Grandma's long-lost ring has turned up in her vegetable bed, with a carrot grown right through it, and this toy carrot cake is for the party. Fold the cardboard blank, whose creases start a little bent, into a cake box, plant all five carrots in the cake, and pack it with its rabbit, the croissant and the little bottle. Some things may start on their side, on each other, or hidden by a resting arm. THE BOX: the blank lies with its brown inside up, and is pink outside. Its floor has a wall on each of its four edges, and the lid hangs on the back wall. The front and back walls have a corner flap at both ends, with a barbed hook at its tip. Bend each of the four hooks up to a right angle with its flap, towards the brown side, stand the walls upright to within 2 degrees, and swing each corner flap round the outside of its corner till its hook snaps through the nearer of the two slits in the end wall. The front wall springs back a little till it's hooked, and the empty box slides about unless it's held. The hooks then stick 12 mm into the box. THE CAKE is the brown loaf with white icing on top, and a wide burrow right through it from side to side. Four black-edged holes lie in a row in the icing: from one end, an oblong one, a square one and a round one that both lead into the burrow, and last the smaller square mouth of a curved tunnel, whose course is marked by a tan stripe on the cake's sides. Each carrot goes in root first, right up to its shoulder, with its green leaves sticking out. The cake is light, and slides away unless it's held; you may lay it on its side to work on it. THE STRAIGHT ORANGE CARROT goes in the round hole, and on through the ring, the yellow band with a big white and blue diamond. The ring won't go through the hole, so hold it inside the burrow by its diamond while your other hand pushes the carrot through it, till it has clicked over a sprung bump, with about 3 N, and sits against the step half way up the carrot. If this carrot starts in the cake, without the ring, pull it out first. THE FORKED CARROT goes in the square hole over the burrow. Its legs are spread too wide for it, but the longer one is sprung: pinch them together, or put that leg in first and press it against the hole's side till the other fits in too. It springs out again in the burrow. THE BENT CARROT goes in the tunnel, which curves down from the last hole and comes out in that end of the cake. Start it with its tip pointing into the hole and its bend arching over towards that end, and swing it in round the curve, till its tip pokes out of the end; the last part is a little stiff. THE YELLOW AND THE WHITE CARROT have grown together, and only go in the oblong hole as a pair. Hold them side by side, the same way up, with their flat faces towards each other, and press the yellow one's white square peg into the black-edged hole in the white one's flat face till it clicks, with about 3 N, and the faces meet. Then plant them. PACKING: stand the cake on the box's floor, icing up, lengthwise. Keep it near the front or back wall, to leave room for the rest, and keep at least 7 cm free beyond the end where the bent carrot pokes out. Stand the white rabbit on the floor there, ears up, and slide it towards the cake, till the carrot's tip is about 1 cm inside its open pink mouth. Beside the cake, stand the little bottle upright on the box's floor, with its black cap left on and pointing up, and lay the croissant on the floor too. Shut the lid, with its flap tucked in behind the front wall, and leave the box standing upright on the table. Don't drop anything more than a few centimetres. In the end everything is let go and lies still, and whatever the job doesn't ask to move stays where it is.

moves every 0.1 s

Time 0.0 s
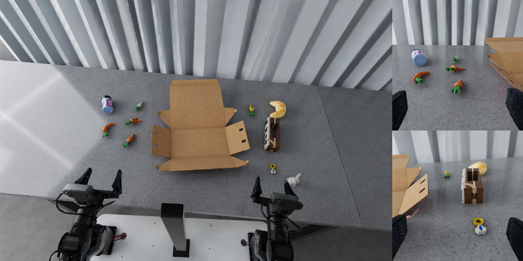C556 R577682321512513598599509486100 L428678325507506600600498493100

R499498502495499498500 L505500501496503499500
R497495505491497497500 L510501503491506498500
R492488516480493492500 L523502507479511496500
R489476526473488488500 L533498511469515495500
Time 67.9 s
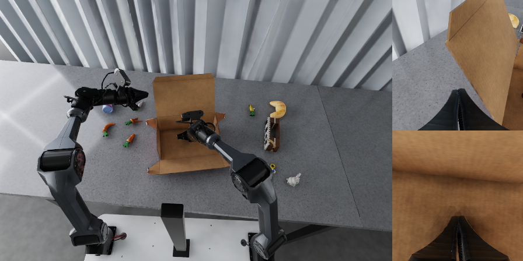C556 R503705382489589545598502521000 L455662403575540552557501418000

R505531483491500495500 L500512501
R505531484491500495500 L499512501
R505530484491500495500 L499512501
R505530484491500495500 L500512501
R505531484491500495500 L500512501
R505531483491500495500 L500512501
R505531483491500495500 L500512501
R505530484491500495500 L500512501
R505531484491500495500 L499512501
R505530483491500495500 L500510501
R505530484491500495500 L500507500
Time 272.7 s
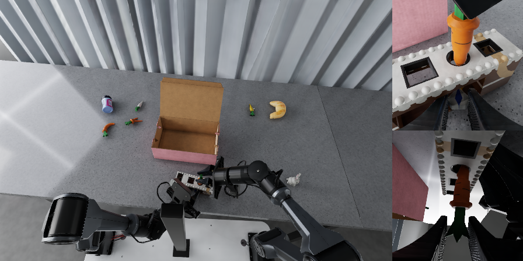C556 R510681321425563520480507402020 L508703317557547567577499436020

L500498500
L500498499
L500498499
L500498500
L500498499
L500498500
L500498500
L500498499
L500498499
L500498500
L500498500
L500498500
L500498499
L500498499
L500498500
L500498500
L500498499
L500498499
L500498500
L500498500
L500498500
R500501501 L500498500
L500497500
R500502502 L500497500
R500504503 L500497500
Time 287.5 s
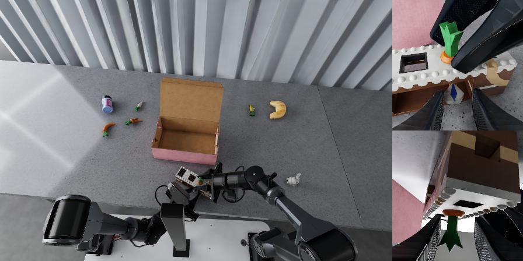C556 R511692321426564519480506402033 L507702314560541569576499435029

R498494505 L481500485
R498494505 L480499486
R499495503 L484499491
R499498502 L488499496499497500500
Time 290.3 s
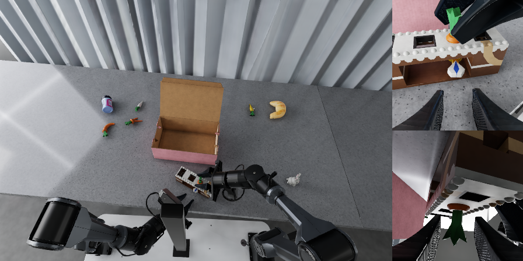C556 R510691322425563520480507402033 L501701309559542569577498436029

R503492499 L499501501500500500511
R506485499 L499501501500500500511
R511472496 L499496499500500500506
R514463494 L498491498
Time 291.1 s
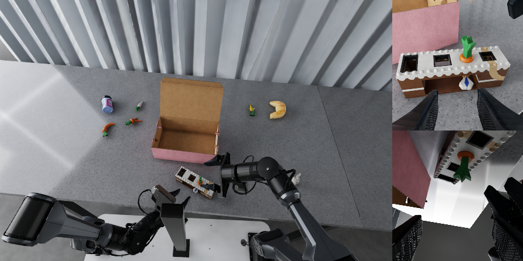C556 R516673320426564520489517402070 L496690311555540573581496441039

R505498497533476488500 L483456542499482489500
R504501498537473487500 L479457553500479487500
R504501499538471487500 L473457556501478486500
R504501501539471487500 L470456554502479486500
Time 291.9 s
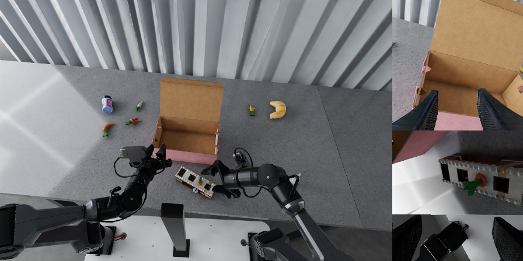C556 R519674317432570522557569456070 L472664346516527595595468493039

R505506505538470485500 L453456535507482489500
R505506506538470485500 L452456531508483490500
R505507507538470485500 L450456526509484491500
R505507507538470486500 L448456523510484492500
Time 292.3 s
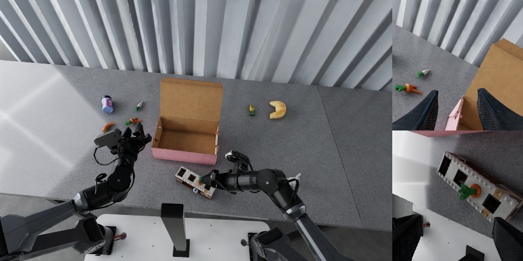C556 R520676316436573524576565507070 L451651357492521598588456517039

R504507507538470485500 L447456518510484493500
R504507508537469485500 L446456514510484494500
R504508509537469485500 L445456509511485495500
R504508509537469485500 L445456505511485496500
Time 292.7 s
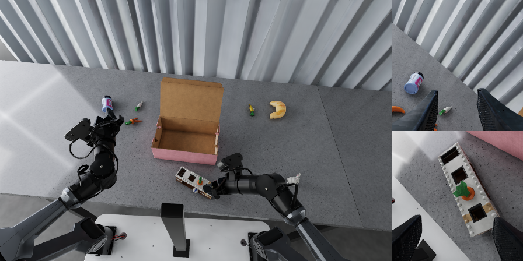C556 R522678315439575526572540556070 L428640360467514593576445535039

R504507509535471485500 L446456500512486497500
R503506509533473486500 L446456496512486498500
R502507510527480489500 L450457493511487499500
R501508510522485492500 L454457492511488501500
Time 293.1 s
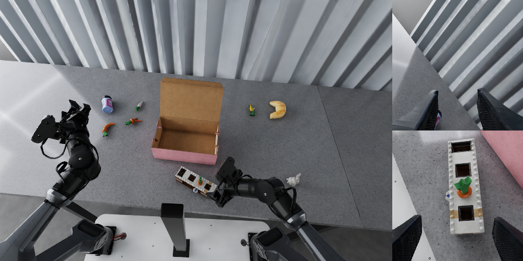C556 R522681315441576528553510584070 L404628357445508583560435546039

R501518511515492496500 L468458499509494505500
R500528511510497499500 L481459507508500508500
R499521511507501501500 L502459525505509513500
R499510512506503501500 L519460541502517517500
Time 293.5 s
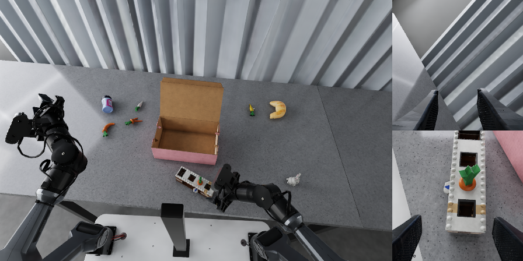C556 R522688314441575529546501589070 L392618354435500576556431547039

R499502512505503501500 L539466560496525522500
R499500511504503501500 L554474573492531526500
R500501510503503501500 L565484578488535528500
R500501509503503501500 L570491577487536528500
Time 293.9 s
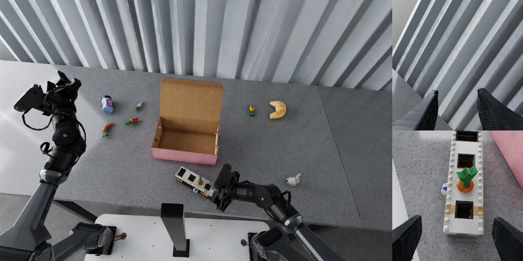C556 R522688315441575530546501589070 L404612373456494590579449535039

R500501509503503501500 L571501571482535541500
R500502510503504500500 L571509566479534554500
R500502510503504500500 L568520558484535538500
R500501510503503500500 L550513536492527519500
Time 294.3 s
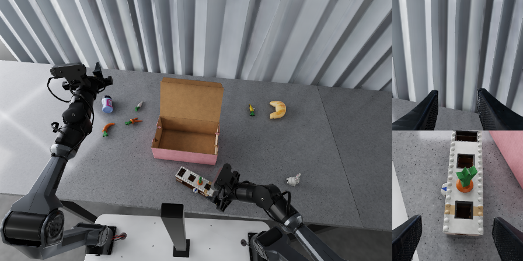C556 R522688315441575531547501588070 L421620393486504599599496514039

R500501510503503500500 L534501516498519504500
R500501509503503500500 L522489503502512500500
R500501509503503501500 L519482499504510499500
R500501509503503500500 L519482499504510499500
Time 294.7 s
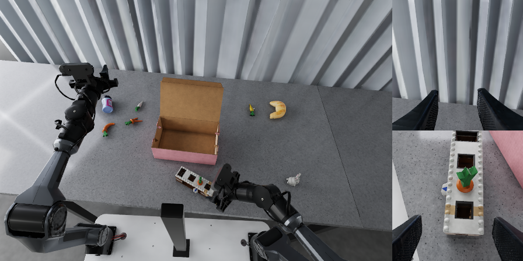C556 R522688315441575531547501588070 L423623396491507599600499509039

R500502509503503500500 L519483499504510499500
R500502509503503500500 L520483499504510499500
R500501510503503500500 L520483499504510498500
R500501510503503500500 L520483499504510498500
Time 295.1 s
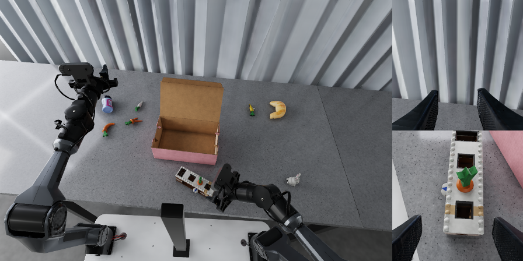C556 R522688315441575531547501588070 L423623396491507599600499509039

R500501510503503500500 L519483499504510498500
R500501509503503500500 L519483499504510499500
R500501509503503500500 L520483499504510499500
R500500508503502501500 L520483499504510499500
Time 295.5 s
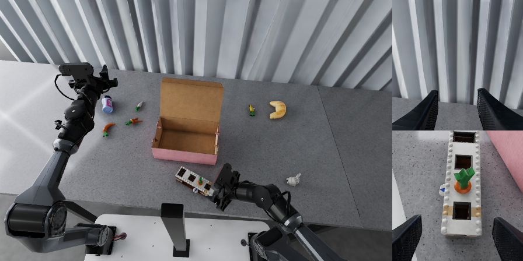C556 R522688315441574532548500588070 L423623396491507599600499509039

R500501507503502501500 L520483499504510499500
R500501507 L520483499504510499500
R500501507502502500500 L520482499504510498500
R500500507502502500500 L519482499505510498500
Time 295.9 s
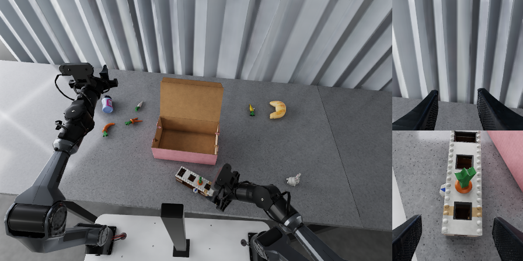C556 R522688315441574532547500588070 L423623396491507599600499509039

R500500507502503501500 L519482499505510499500
R500499507502502501500 L520482499505510499500
R500500507502502500500 L520482499505510499500
R500500507502502500500 L520482499505510499500
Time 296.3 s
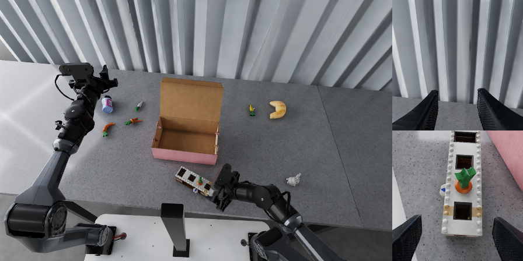C556 R522688315441574532547500588070 L423623396491507599600499509039

R500499507502503501500 L520482499505510498500
R500499507502502501500 L520482499505510499500
R500499507502502500500 L519482499505510499500
R500500507502502500500 L519482499505510499500
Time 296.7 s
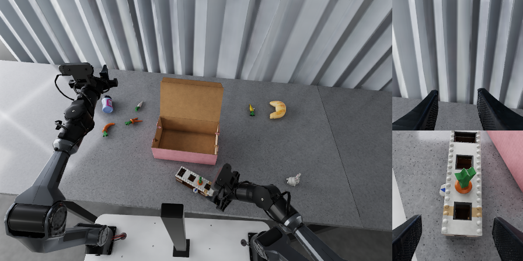C556 R522688315441574532547500588070 L423623396491507599600499509039

R500499507502502501500 L520482499505510499500
R500499507502502500500 L520482499504510498500
R500499507502502500500 L520483499504510498500
R500487508503503501500 L527484504504514501500
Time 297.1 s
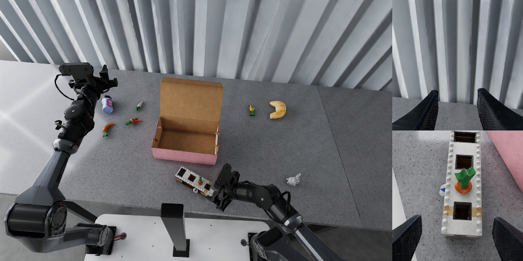C556 R522688315441574532547500588070 L423623396491507599600499509039

R501475510504503501500 L534484509504518503500
R500491511504504501500 L551492520502528508500
R501513512503504500500 L564501527499535512500
R501516510503503500500 L569517525492540515500
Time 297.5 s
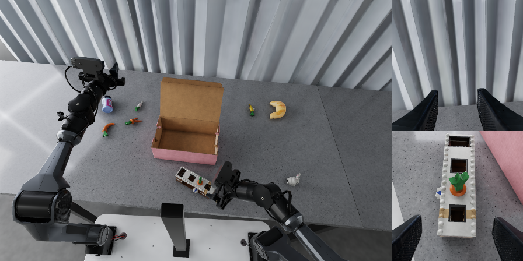C556 R523687317442574533549499587070 L432626404510509599599510489039

R500509509504502501500 L566531519486540515500
R499502508503502501500 L554544507480536514500
R500500508503502501500 L540550499476531513500
R500500508503503501500 L523554491474525511500
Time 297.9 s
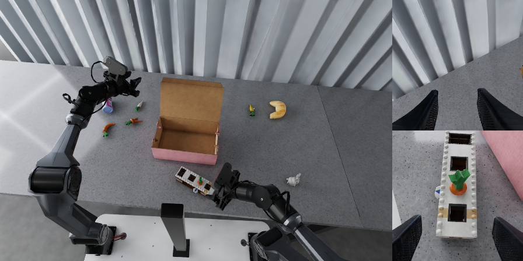C556 R522688317441573534548498588070 L447648409540539583584523450039

R500500508502503501500 L512555486472520510500
R500500508502503501500 L500555480471515509500
R500500507502502500500 L493554477470512509500
R501500507502503500500 L485552472470509509500
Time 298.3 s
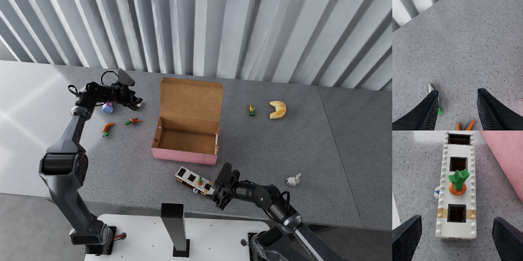C556 R522688317441573534549498587070 L443673405540571558571516431039

R500500507502503501500 L480549469469506510500
R500500507502502501500 L481536471474503507500
R500500507503502500500 L484523474479501505500
R501500507503502500500 L495503481488501500500
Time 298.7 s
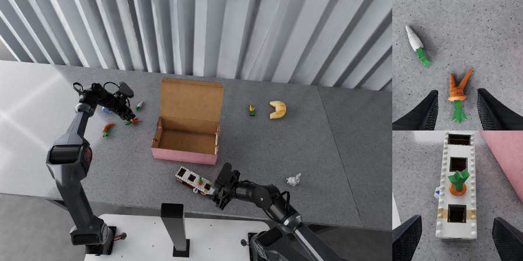C556 R522688317441573534549498587070 L433690399528590534568507427039

R501500507502502500500 L503490486494501497500
R501501507502502500500 L509482489498501495500
R500501507502502500500 L511481490499501494500
R501500507502502500500 L511481490499501494500
R501500507502502500500 L511481490499501494500
R500500507502502500500 L511481490499501494500
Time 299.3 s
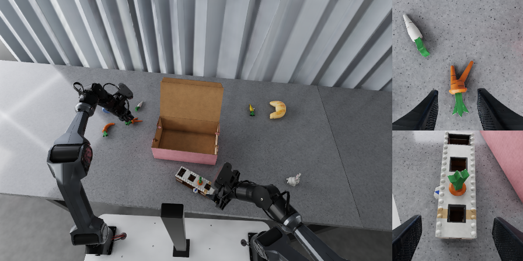C556 R522688317441573534549498587070 L432691398527591532568506426039

R501500507502502500500 L511481490499501494500
R501500507502502500500 L510482491499501495500
R501500507502502500500 L507485494500501497500
R501500507502502500500 L504491497
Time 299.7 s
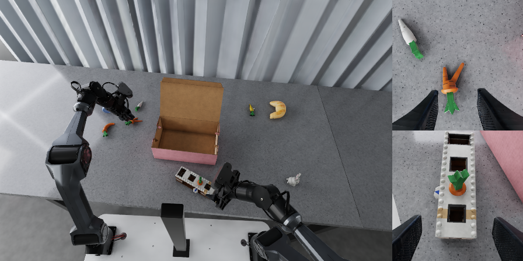C556 R522688317441573534549498587070 L433688396530590531567503426039

R501500507502502500500 L503495498
R500499506502502501500 L503496498
R500499505 L503496498
R500500503 L503497498
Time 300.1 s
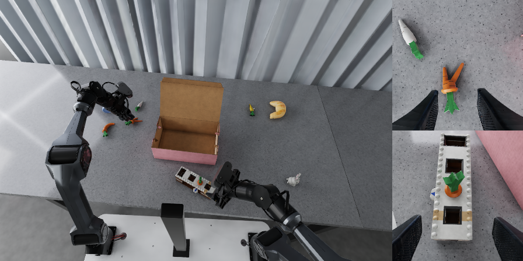C556 R522688318441573536550497587070 L433688396530590531567503426039

L503496498
L503497498
L503497498
L503497498
L503496498
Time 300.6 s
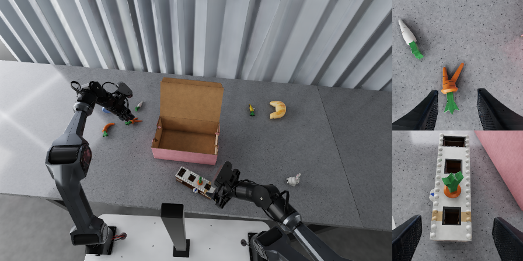C556 R522688319441572536550497587070 L433688396530590531567503426039

L503497498
L503497499
L503497499
L503497499
L503497499
L496502497499498499500
L484511494497493500500
L479515492496491500500
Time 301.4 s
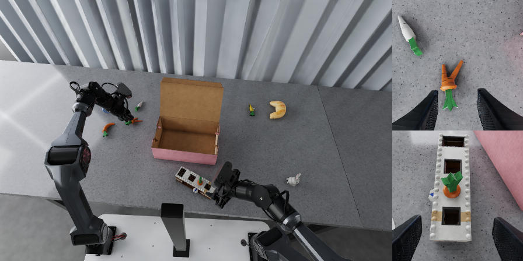C556 R522688319441572536550497586070 L432688395530591530569501428039

L483513495497492501500
L490508498499496501500
L495503500
L498502499
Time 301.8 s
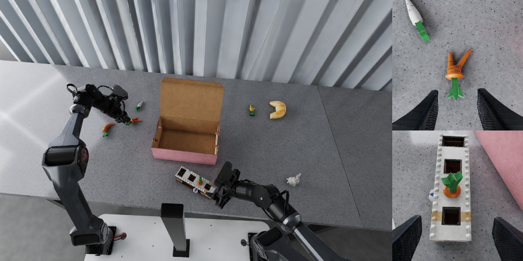C556 R522688319441572536550497586070 L428690394528591530573500432039

L498503499
L498503499
L498503500
L498503500
L498503500
L498503500
L498503500
L498503499
L499502499
hold
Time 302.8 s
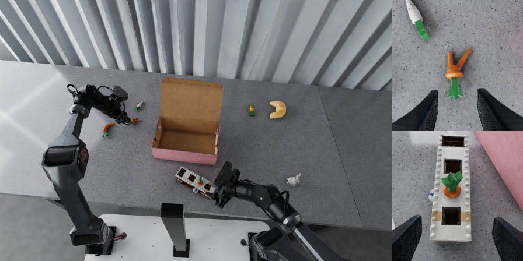C556 R522688319441572536550497586070 L428691394528591530573500432039

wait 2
R500500498
R500500495499499499500
R500501493498498499500
R500501494498498499500
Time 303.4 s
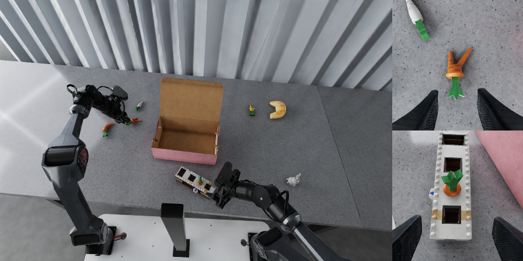C556 R523689318442573536550498586070 L428691394528591530573500432039

R499501495
R499501496
R499500497
R499500497
R499500497
R499500497
R499500497
R499500496
R499500497
R499500497
R499500497
R499500497
R499500497
R499500497
R499500497
R499500497
R499500497
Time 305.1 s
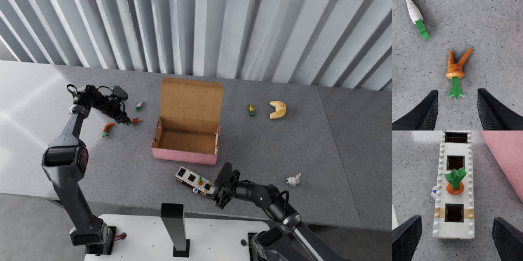C556 R523689318442573535550499587070 L428691394528591530573501432039

R499499498
hold
hold
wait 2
L500504501
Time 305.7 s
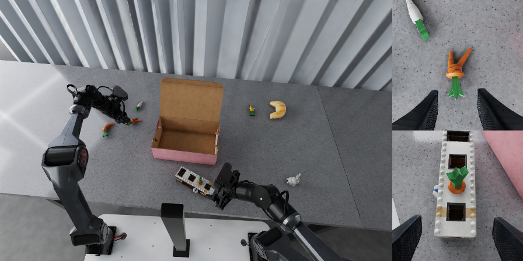C556 R523689317442574534549499587070 L428691394528591530573501432039

L500507501499499500500
L500516502499498500500
L500525504499497500500
L501531504499497500500
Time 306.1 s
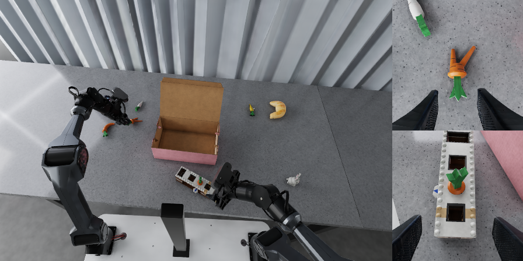C556 R522689317442574534549499587070 L427695394526591531575501433039

L502533505499497500500
L503527504
L504520503
L505512502
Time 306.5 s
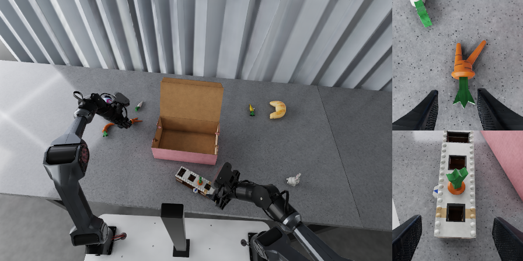C556 R522689317442574534549499587070 L427702395525591532576502435039

L506508501
L506506501499500499460
L506506500499500499460
L505506500499500498476
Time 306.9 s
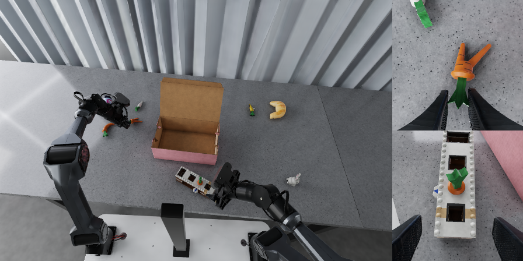C556 R522689317442574534549499587070 L427702395525591533576502436020

L505506500499500498481
L505506500498501499481
L504506499498501499481
L504505499
L504505499
L504506499
L504506499
L504505499
L504505499
L504493499
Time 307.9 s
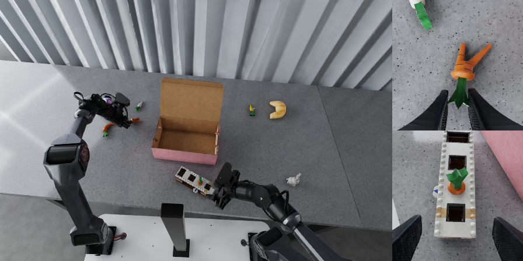C556 R522689317442574534549499587070 L427702395525591533576502435020

L505483499
L504473499499500499490
L504468498
L504476498
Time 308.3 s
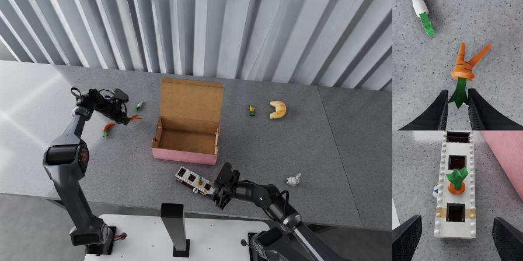C556 R522689317442574534549499587070 L427695395526591532577501436020

L504485499
L504494499
L504497500
L504497500
L504497500
L504497500
L504497500
L504497500
L504497500
L504497500
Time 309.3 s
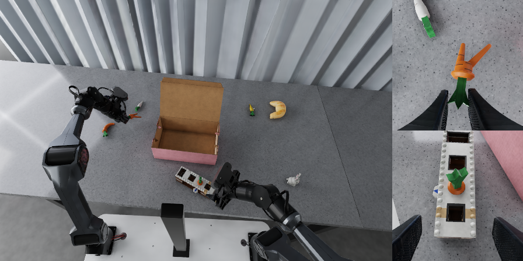C556 R522689317442574534549499587070 L428693395526591532577501436020

L503497500
L502498500
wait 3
R499504500
R499508500
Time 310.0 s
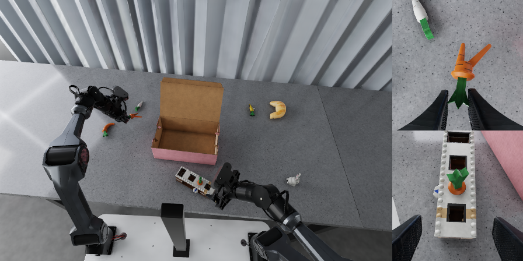C556 R522689317441574534549499587070 L428693395526591532576501436020

R497516501
R495524502
R495525502
R496522502
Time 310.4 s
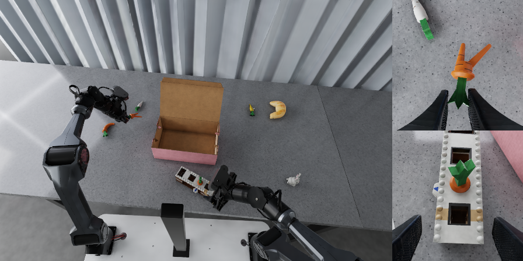C556 R520696317441574533548499587070 L428693395526591532576501436020

R498514502
R499507501
R500504500500501500460
R501504498500500500460
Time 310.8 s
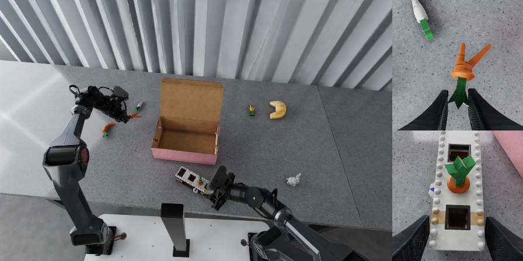C556 R520697319441573534549499587050 L428693395526591532576501436020

R502504498499500499460
R502504498499500499460
R502504497499500500460
R502504497499500499460
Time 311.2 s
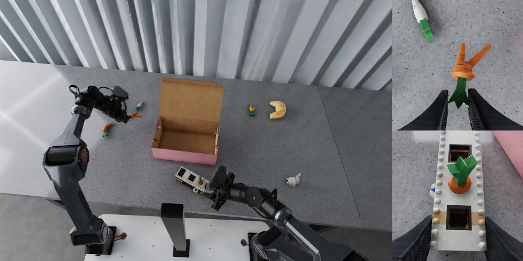C556 R520697319441573534549499587046 L428693395526591532576501436020

R502504497
R502504497
R502504498
R502504498
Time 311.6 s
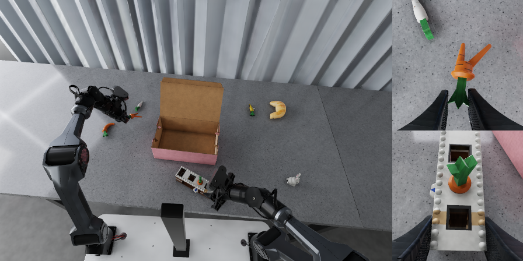C556 R520697319441573534549499587046 L428692395526591532576501436020

R502504498
R502504497
R502504497
R502504498
R502504498
R502504497
R502504497
R502504497
R502504498
R502504498
R502504498
R502504497
R502504497
R502504497
R502504498
R502504498 L500492500503499501490
R502504498 L501483499505499501490
R502504497 L508471483506500501490
R502504497 L515463467506501501490
R502504498 L521463451506503501490
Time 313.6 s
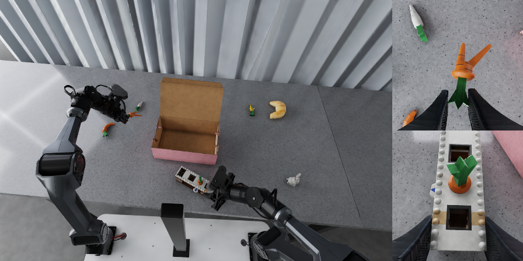C556 R520697319441573534549499587046 L431682388525589537576505435020

R502504498 L523466443505504501490
R502504497 L522474438505505501490
R502504497 L521481436504505500490
R502504498 L519491433503505500490
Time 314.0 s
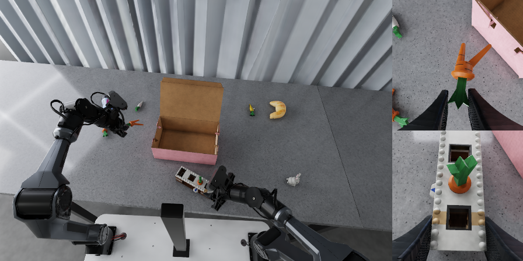C556 R520697319441573534549499587046 L438669365527587542572511431020

R502504498 L518498432503505500490
R502504497 L516507436503507502490
R502504497 L514513441503508503490
R502504498 L512519455505512507490
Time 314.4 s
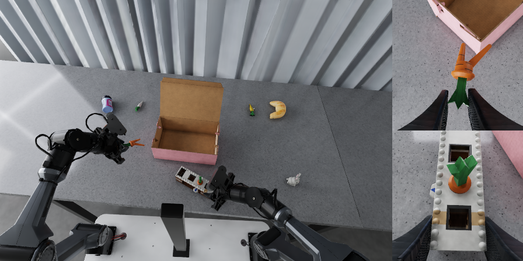C556 R520697319441573534549499587046 L443667341530584546565517426020

R502504498 L510522468506516511490
R502504497 L511521488509521517490
R502504497 L513519503512525520490
R502504497 L517516517515529524490
